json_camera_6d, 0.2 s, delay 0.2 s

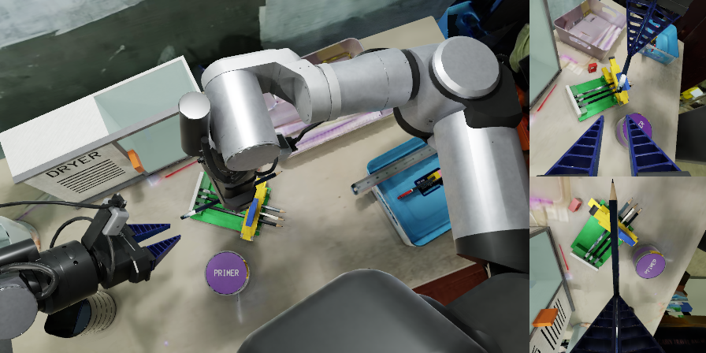R -72 35 765, -9 35 93, 46 85 -27, 4. L -166 99 772, 70 -29 66, 67 57 -47, 30. Camera 982, 0 -25 -97
{"right": {"position": [-0.072, 0.035, 0.765], "rotation": [0.884, -0.400, 0.241, 0.458, 0.846, -0.273], "gripper": 0.004}, "left": {"position": [-0.166, 0.099, 0.772], "rotation": [0.243, -0.766, -0.595, 0.673, 0.575, -0.465], "gripper": 0.030}}

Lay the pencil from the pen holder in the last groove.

{"right": {"position": [-0.052, -0.005, 0.781], "rotation": [0.982, -0.153, 0.113, 0.181, 0.938, -0.297], "gripper": 0.000}, "left": {"position": [-0.165, 0.100, 0.774], "rotation": [-0.305, -0.948, -0.088, 0.648, -0.139, -0.749], "gripper": 0.030}}
